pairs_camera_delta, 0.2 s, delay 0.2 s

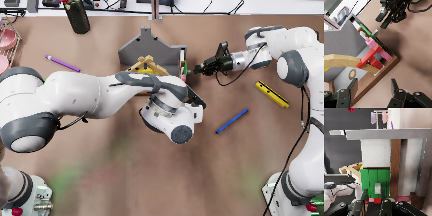R 167 -182 1254, -97 21 -15, -4 44 90, 24. L 59 -48 1143, 0 -37 93, 70 66 26, 59. Camera 1147, 1 -45 -89

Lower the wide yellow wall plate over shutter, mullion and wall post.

R: position x=+4 y=+3 z=+3 rotation rx=-0.2 ry=+0.0 rz=-1.6 grip=-1 | L: position x=+0 y=+0 z=+0 grip=+1
